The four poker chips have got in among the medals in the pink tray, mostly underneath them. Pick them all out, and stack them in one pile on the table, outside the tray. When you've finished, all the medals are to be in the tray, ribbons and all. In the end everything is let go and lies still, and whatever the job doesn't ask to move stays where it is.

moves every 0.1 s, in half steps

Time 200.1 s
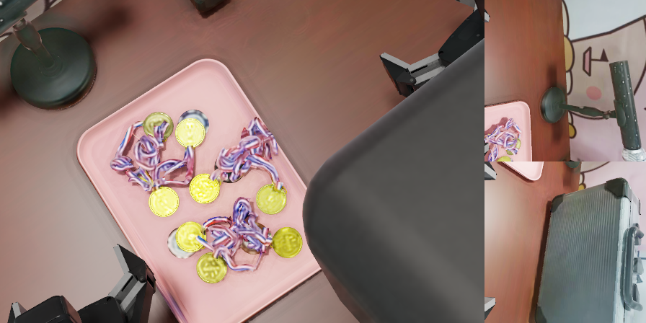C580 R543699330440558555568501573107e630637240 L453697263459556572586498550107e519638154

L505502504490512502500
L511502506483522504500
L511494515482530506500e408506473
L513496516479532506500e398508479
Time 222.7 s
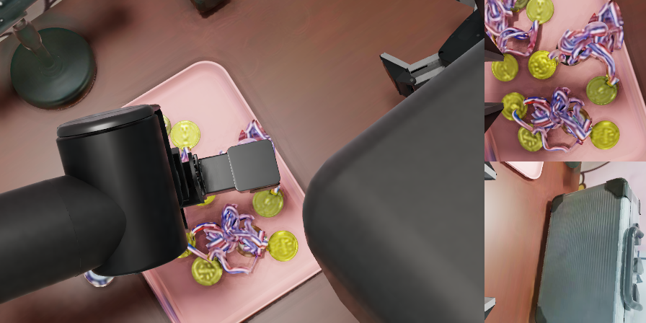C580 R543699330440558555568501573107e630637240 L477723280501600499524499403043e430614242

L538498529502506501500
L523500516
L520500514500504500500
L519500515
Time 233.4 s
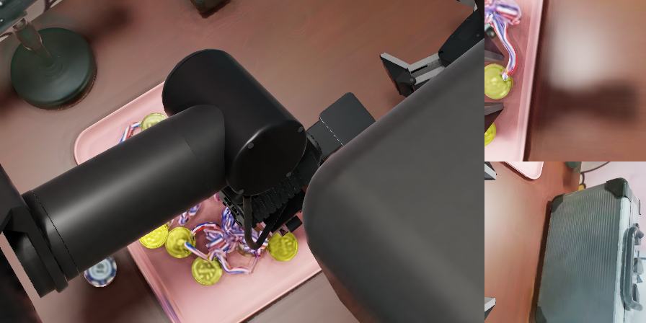C580 R543699330440558555568501573107e630637240 L505733283501600500563499423041e452637250

L496510499499500502484
L499500502500500500489
L501500498500500500493
L501500498500500500493
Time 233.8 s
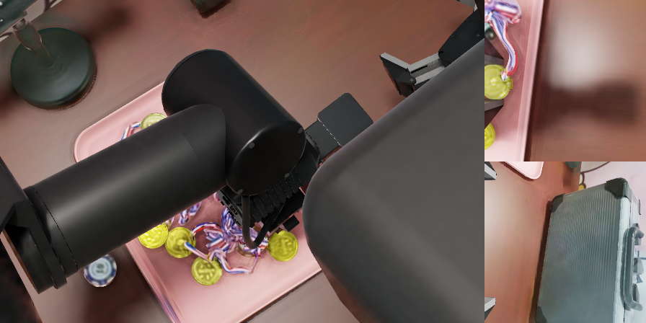C580 R543699330440558555568501573107e630637240 L505734283500600500563500423035e452637251

L501502498500500500493
L501478498
L501454498
L501440506
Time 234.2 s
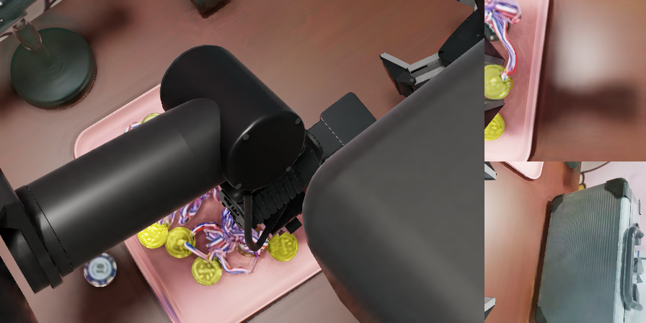C580 R543699330440558555568501573107e630637240 L505729282500600499563499423035e451636251

L498440509e482464516
L498464506e486468517
L490486510
L497496503
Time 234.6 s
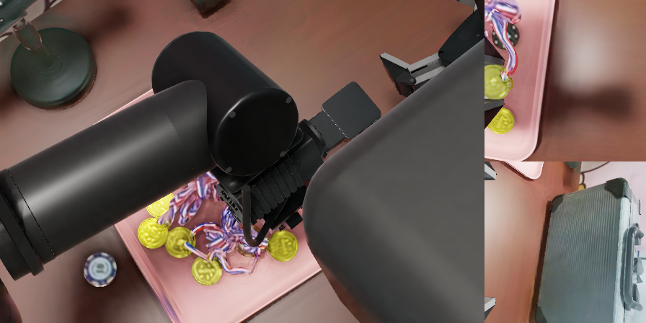C580 R543699330440558555568501573107e630637240 L505723282500600499564499423035e448632253

hold
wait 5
L489500520500494500490
L478500539500490500490
L468500561502484501490
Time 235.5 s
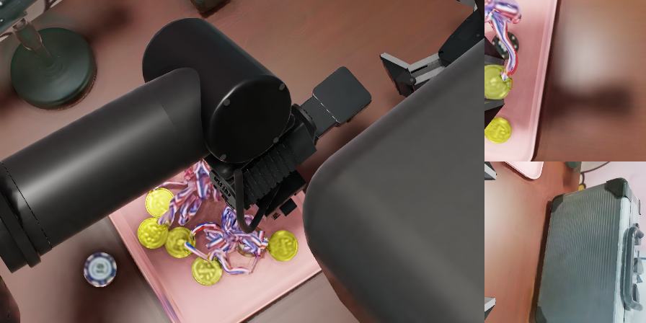C580 R543699330440558555568501573107e630637240 L503723287500600499567499426035e449630254

L465500567502482501490e503468528
L463500570502482501490e504466529
L457498571500484503490
L473498545502490501490
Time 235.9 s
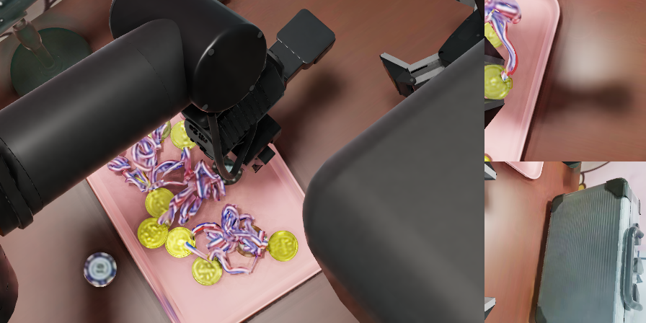C580 R543699330440558555568501573107e630637240 L496723299500600499575499433035e450625259

L479506538502492501490
L481516536500490500490
L479516535502490501490
L489520517
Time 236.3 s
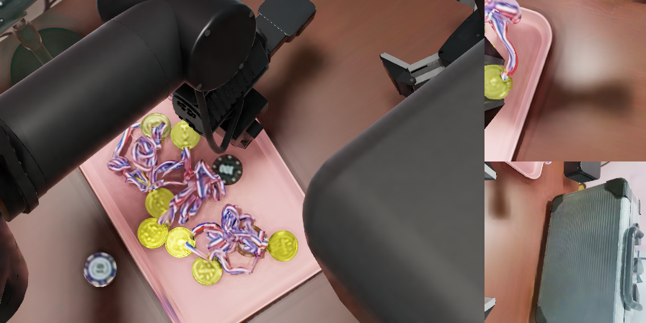C580 R543699330440558555568501573107e630637240 L493725306500600500578500438035e452625261

L496526505
L500528497
L500524497
L500518497
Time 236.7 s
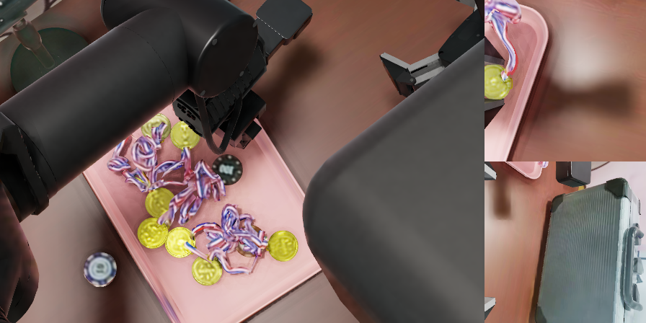C580 R543699330440558555568501573107e630637240 L493729306500600500578500438035e453626261

L500512497
L498514499
L498516499
L498516499
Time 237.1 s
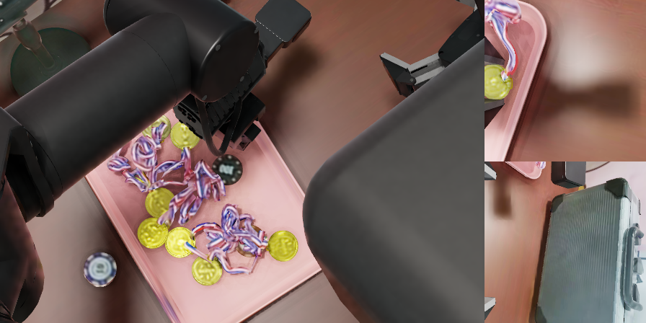C580 R543699330440558555568501573107e630637240 L493731306500600500578500438035e454627261

L501512498
L500508500500500500514
L498504499500500500509
L498504499500500500506e502512494
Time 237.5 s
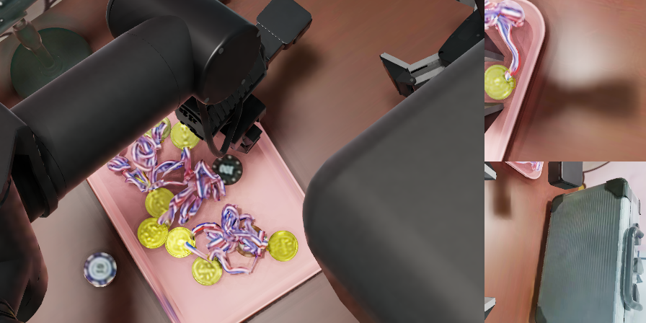C580 R543699330440558555568501573107e630637240 L493732306500600501578501437044e455627261

Le502512494
L503502497
hold
hold
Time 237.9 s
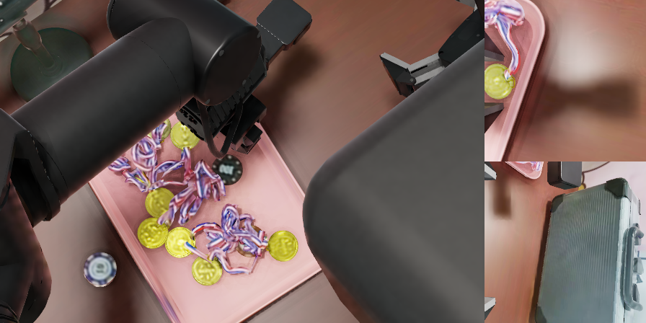C580 R543699330440558555568501573107e630637240 L493733306500600500578500438044e455628260

hold
hold
hold
hold
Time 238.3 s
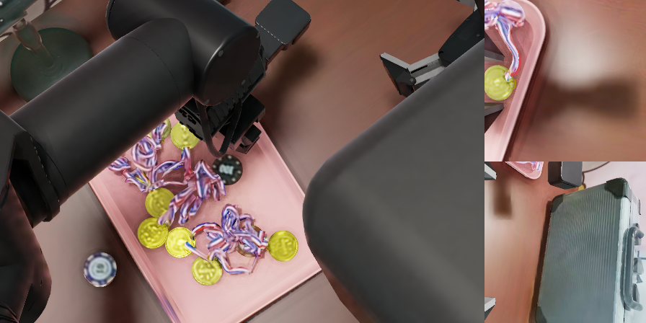C580 R543699330440558555568501573107e630637240 L493733306500600500578500438044e454628260

L500484500
L500466500
L500450497
L499444494
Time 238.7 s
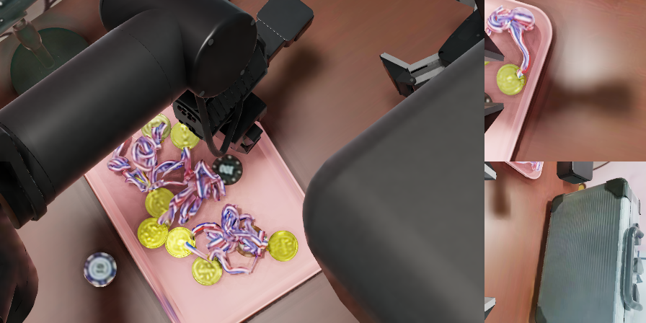C580 R543699330440558555568501573107e630637240 L493726305500600500578500438044e452627259

L499466479500506500500
L500486472500508500500
L500498466500508500500
L501500477
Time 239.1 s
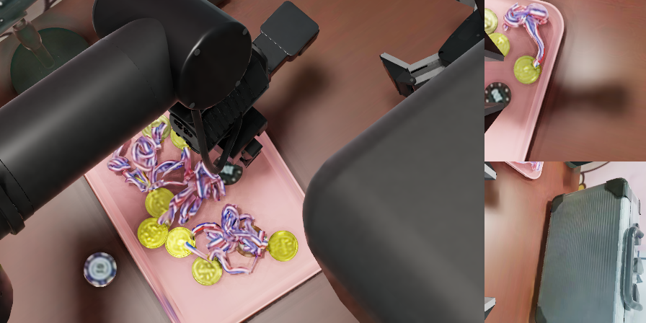C580 R543699330440558555568501573107e630637240 L493723300500600500575500434044e448626257

L501502480e490488500
L501502483500504500500e492486501
L494500485500506503500
L497498487
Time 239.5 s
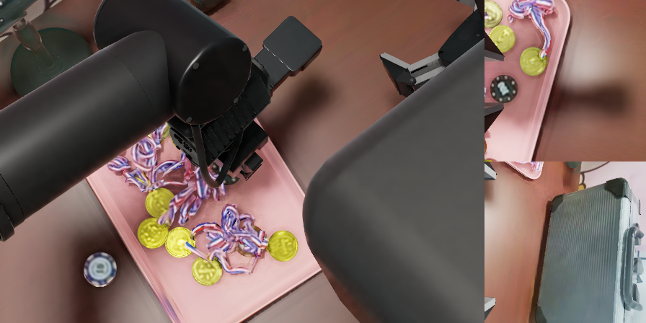C580 R543699330440558555568501573107e630637240 L493723297500600500574500433044e446624256

L499500486
L499500486500504500500
L501502483
L502500488
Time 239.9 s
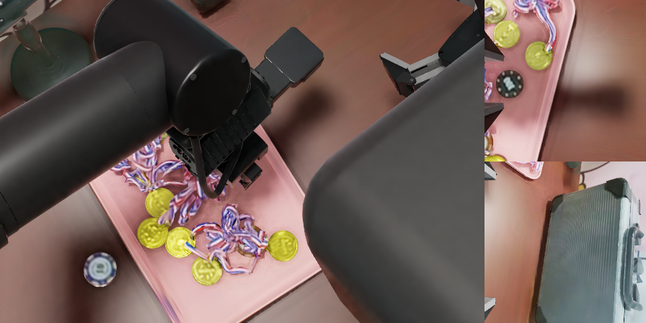C580 R543699330440558555568501573107e630637240 L493723294500600500573500431044e445624255

L499500494e498490506
Le499490507
hold
hold
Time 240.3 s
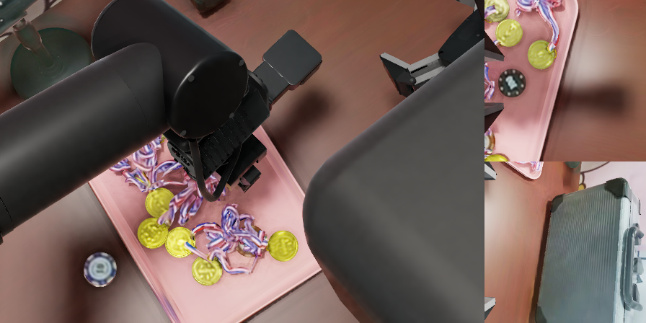C580 R543699330440558555568501573107e630637240 L493723293500600500573500431044e445624256

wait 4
L502524501500500500506
L503546503500500500506
L504558495497500500505
L502558494
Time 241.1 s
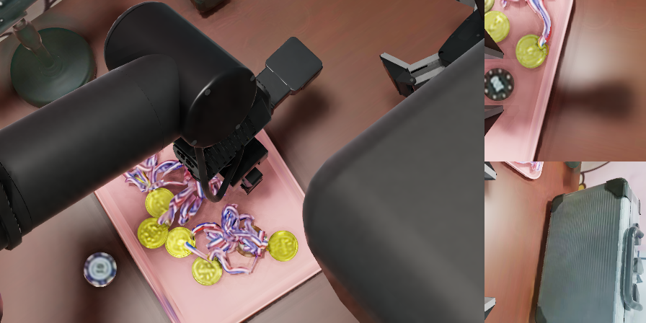C580 R543699330440558555568501573107e630637240 L494731294500600500572500431049e448626256

L501536496500500500479
L501514496500500500478e504516493
L500502497500500500484
L501502496498498499490
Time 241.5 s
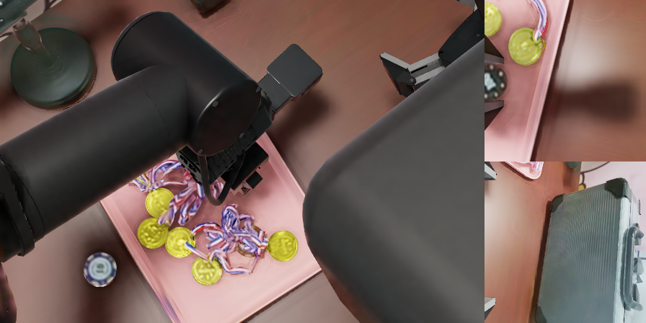C580 R543699330440558555568501573107e630637240 L494734294500600500572500431038e449629256

L500502497498498499490
L500502497498498499490
L502490501
L505480507
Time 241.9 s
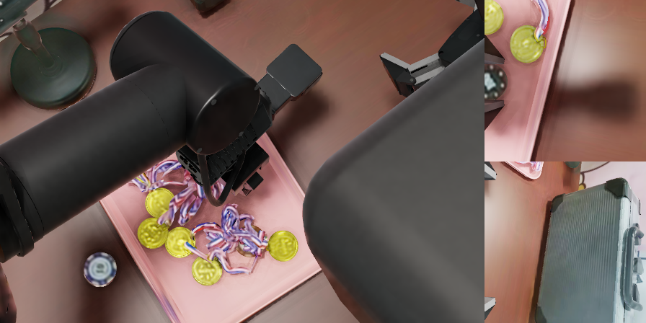C580 R543699330440558555568501573107e630637240 L494733294500600499573499431038e449628256

L505462509
L505450509
L501450508
L498456509
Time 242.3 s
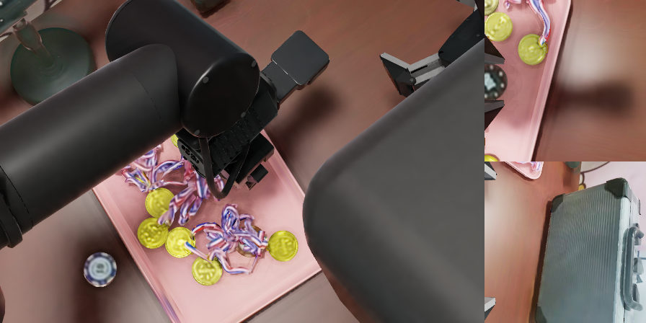C580 R543699330440558555568501573107e630637240 L495725294500600499573499431038e447626256

L499474507
L501490506
hold
hold
L483498489502506501490
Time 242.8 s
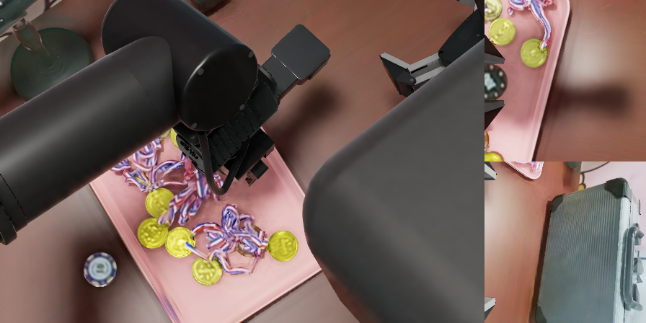C580 R543699330440558555568501573107e630637240 L495723295500600500572500431038e446625256

L468498476502510501490
L451498462499514502490
L446496458499516502490
L443496456500516500490
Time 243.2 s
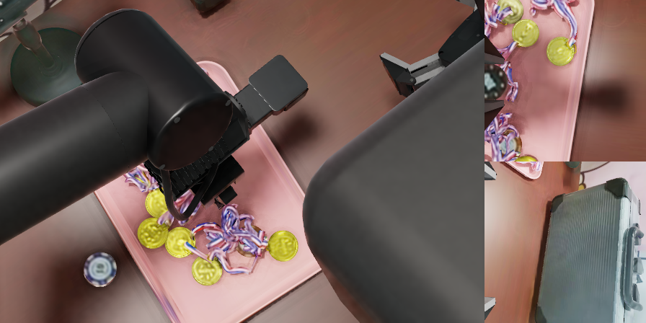C580 R543699330440558555568501573107e630637240 L486722288500600500565500424038e439620251

L443496456500516500490
L442496455499516502490
L443496456500516503490
L442496457502516501490
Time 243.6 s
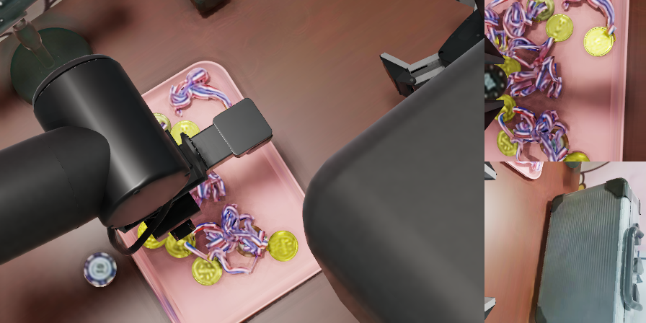C580 R543699330440558555568501573107e630637240 L476722279500600500555500417038e431613243

L443496456500516500490
L442496455499516502490
L442496455499516502490
L442496455499516502490
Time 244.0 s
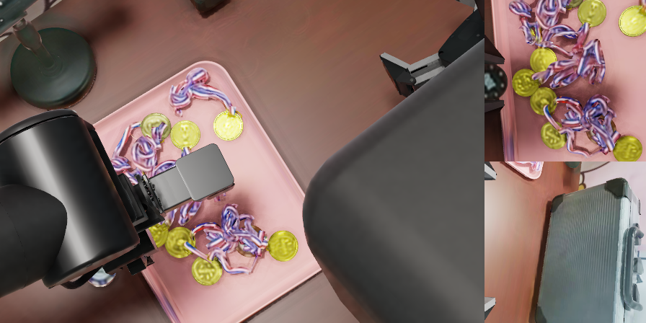C580 R543699330440558555568501573107e630637240 L465722270500600500545500410038e425606236

L442496455499514502490e475468448
L463498472500508500490e484484463
L475514477500504500490
L477524481500508500490
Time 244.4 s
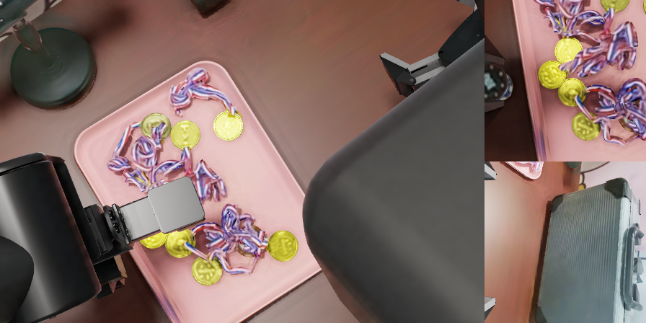C580 R543699330440558555568501573107e630637240 L459723265500600500538500408038e422603230

L475528477499506502490
L483526489
L494524495
L498524499
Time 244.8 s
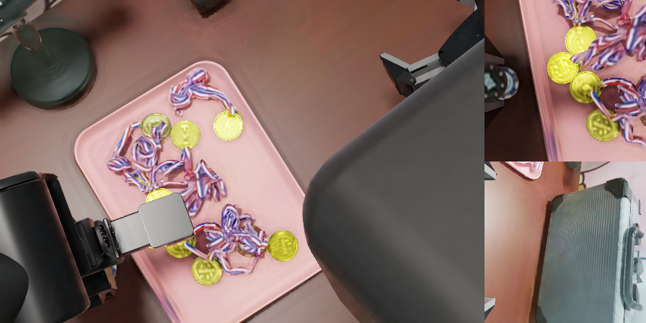C580 R543699330440558555568501573107e630637240 L456728263500600500537500407038e422604229

L500520500
L500516500
L500510500
L499510502
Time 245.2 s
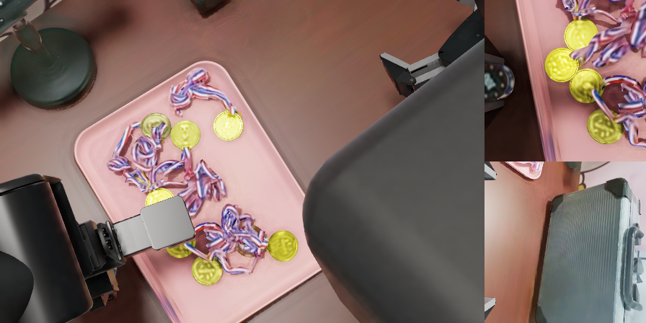C580 R543699330440558555568501573107e630637240 L456730263500600500537500407038e423606230

L499512502
L499514502
L500510503500500500514
L500506503500500500511
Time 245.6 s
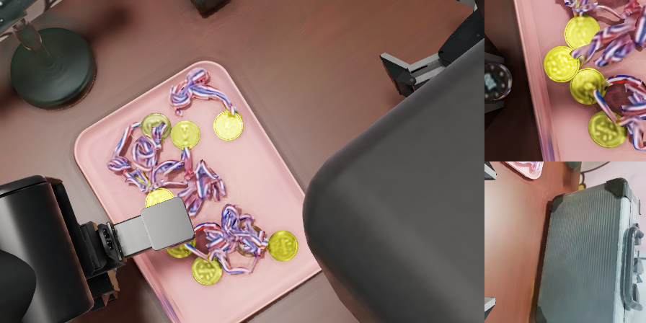C580 R543699330440558555568501573107e630637240 L456732262500600500537500407043e423608230

L500502503500500500508
hold
hold
hold
hold
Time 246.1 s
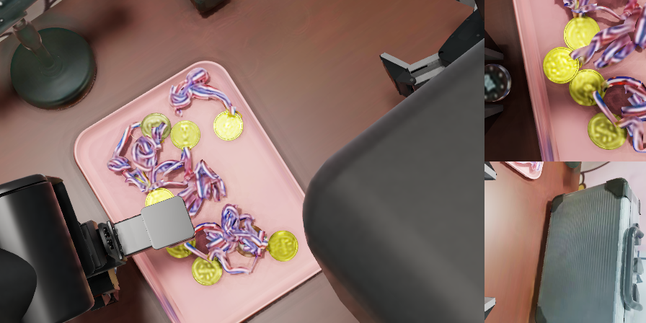C580 R543699330440558555568501573107e630637240 L456733263500600500537500407047e423607231

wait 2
L500478500
L502456501
L517446504500504500500
L533448507502508501500
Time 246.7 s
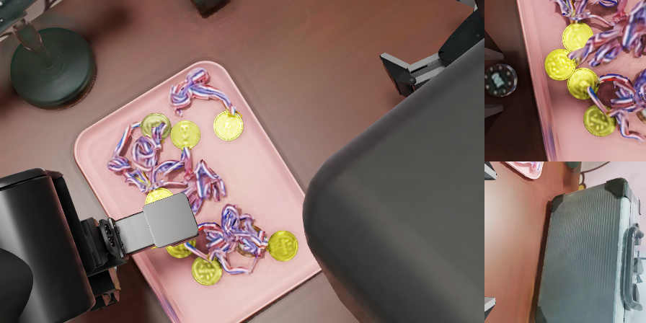C580 R543699330440558555568501573107e630637240 L458725263499600499536499407047e423604231

L556468510503512500500
L568486515501514498500
L576498511500516497500
L578500510501516498500
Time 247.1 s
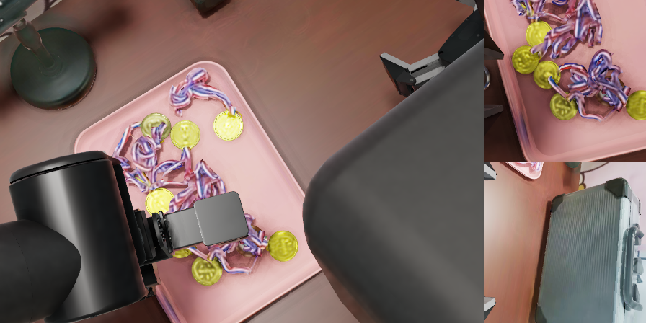C580 R543699330440558555568501573107e630637240 L470722265499600500527500404047e426606238

L577500507500516500500e528540536
L580500506498516499500e530542535
L583500506500516497500
L580500506500516497500
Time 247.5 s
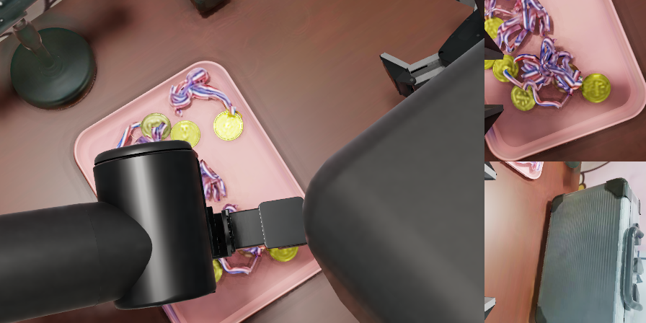C580 R543699330440558555568501573107e630637240 L485722267499600499517500401047e432613245

L579500508501516498500
L578500510501514498500
L572500507498514499500
L560500508500512500500
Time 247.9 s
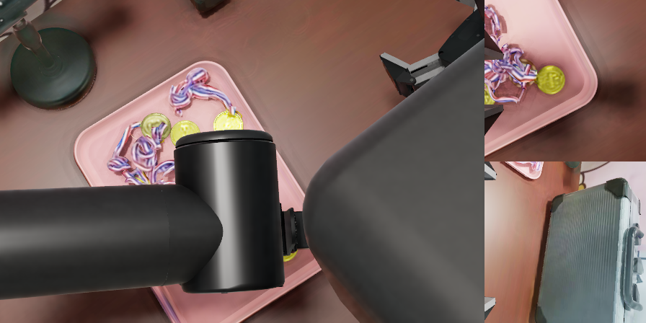C580 R543699330440558555568501573107e630637240 L499722269499600499507499400047e440619253

L547500505500510500500
L527500502
L520500504
L520502504500504500500
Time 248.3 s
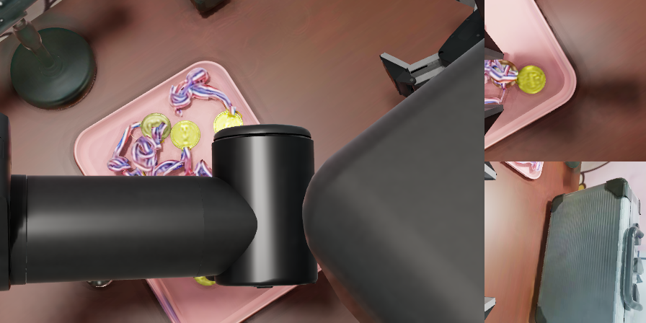C580 R543699330440558555568501573107e630637240 L505722269500600499504499400047e445621257

L525500505
L519500502500504500500
L514500501
L510500500500502500500
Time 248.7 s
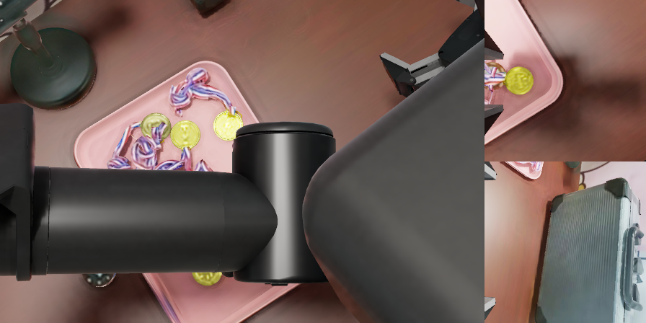C580 R543699330440558555568501573107e630637240 L508722270500600499501499400047e448623259

L510500500500504500500
L512500502
L513502503
L507502501
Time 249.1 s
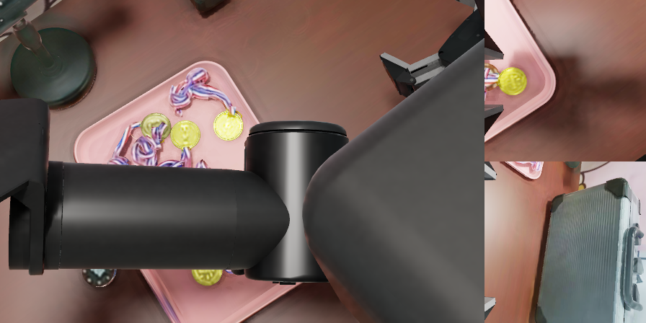C580 R543699330440558555568501573107e630637240 L510722270500600499500499400047e449623260

hold
hold
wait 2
L499512502
L499526502502502501500
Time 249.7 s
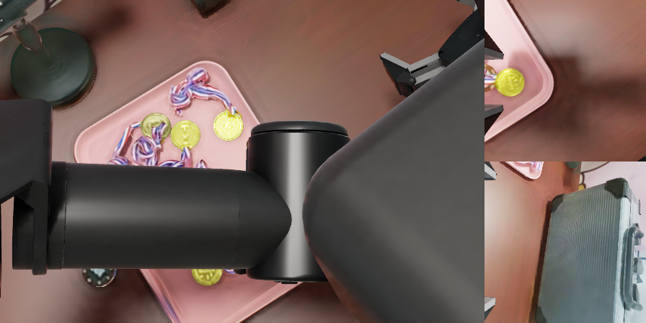C580 R543699330440558555568501573107e630637240 L511724270500600500500500400047e450624260

L497542500
L497550497
L495546496
L497538495
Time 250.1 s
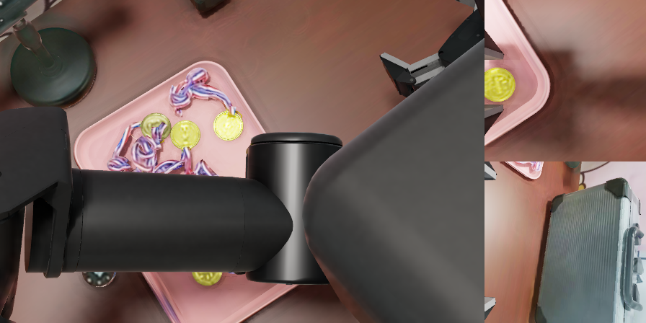C580 R543699330440558555568501573107e630637240 L510732271499600500499500400047e452627260

L500520497498500499480e499518486
L500508497498500499480e496512486
L499502494500498500486
L499500494500500500493
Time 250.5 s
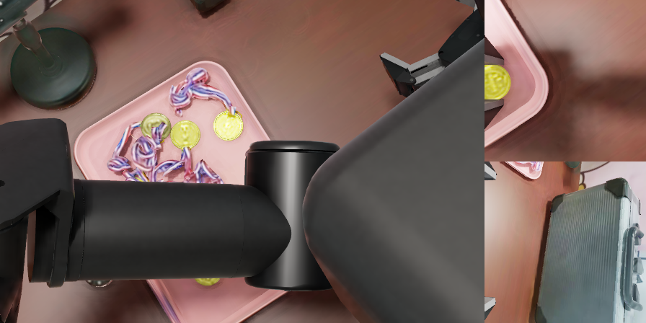C580 R543699330440558555568501573107e630637240 L510734271500600500499500400035e452629258

L499500494498500499493
L500500497498500499493
L506490499
L514480501
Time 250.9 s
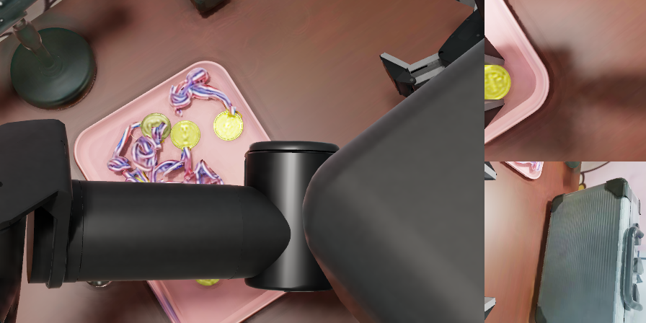C580 R543699330440558555568501573107e630637240 L510733270499600499499499400035e452629258

L525464505
L526452506
L523452506
L516456508
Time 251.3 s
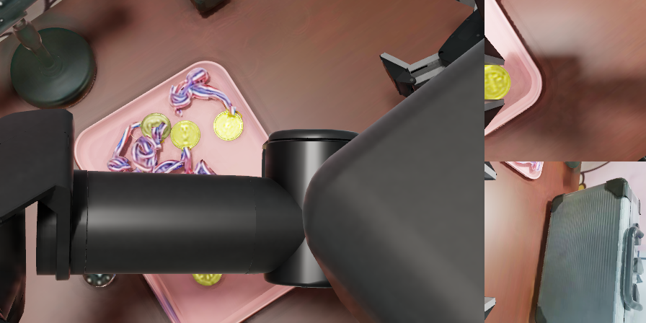C580 R543699330440558555568501573107e630637240 L514725270500600499499499400035e453628259

L511474506
L506488505
L503496503
L503498503
